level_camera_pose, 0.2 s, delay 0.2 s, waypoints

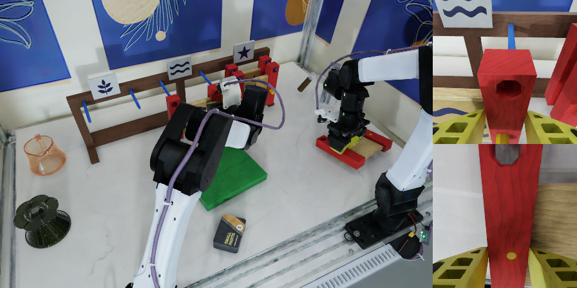R 381 644 631, 10 98 -16, 84 0 55, 33. L 6 551 727, -45 24 86, 89 1 46, 32. Camera 693, 0 70 71, 100 0 0
R595661408510598484584500555033 L502638432455524586589501546032

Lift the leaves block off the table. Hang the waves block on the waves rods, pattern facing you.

R595661408510598484584500555000 L502639433456525586589501545000
